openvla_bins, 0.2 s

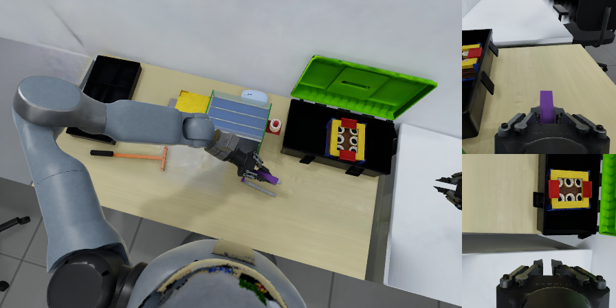R 538 79 687, 9 -2 100, 23 -97 -4, 14. L 127 82 874, 75 50 44, -42 86 -27, 20. Camera 948, 0 -31 -95

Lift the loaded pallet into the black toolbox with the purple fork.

121 105 131 128 128 128 123 128 128 128 128 128 128 88
